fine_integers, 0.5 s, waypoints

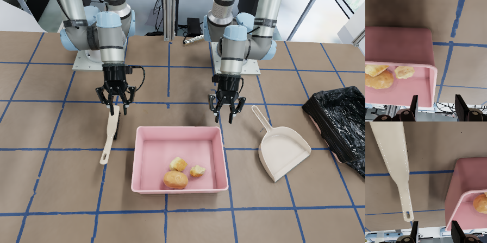R 474 -181 166, 71 5 -70, 0 100 7, 45. L 498 206 154, 71 -6 -71, 1 100 -7, 50. Camera 874 2 792, -50 7 -86, 3 100 6
47417,-18141,16601,312,23536,834,4452,49802,20590,15431,-224,23574,-865,5043

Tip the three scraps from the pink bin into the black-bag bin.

47405,-18136,16583,314,23537,833,4463,55462,20205,7685,-205,23590,-856,4514
